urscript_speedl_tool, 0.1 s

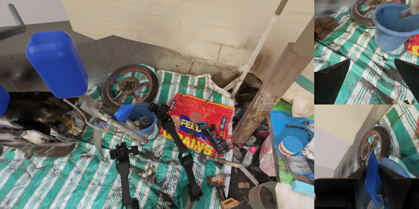R -14 1176 829, -34 34 88, 63 77 -6, 19. L -228 1246 526, -14 65 74, 98 0 19, 86. Camera 1518, 0 81 59, 100 0 0

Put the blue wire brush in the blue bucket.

speedl(in_tool([-0.066, 0.005, 0.064, 0.03, -0.02, -0.68]), a=5) # right
rq_move(255) # right
speedl(in_tool([0.000, 0.000, 0.000, 0.00, 0.00, 0.00]), a=5) # left
rq_move(0) # left
